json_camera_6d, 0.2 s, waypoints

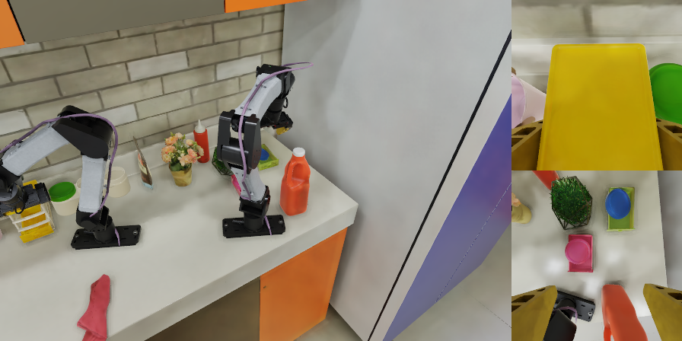R 31 -117 1119, -15 55 82, 90 -26 34, 94. L -707 101 1049, -33 26 91, 84 -35 41, 89. Camera 848, 1 -78 -63
{"right": {"position": [0.031, -0.117, 1.119], "rotation": [-0.402, -0.795, 0.455, 0.903, -0.262, 0.340], "gripper": 0.094}, "left": {"position": [-0.707, 0.101, 1.049], "rotation": [-0.424, -0.899, 0.107, 0.844, -0.350, 0.406], "gripper": 0.089}}

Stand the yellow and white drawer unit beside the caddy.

{"right": {"position": [0.031, -0.117, 1.119], "rotation": [-0.404, -0.795, 0.453, 0.902, -0.264, 0.341], "gripper": 0.094}, "left": {"position": [-0.707, 0.101, 1.049], "rotation": [-0.424, -0.899, 0.107, 0.844, -0.350, 0.405], "gripper": 0.094}}
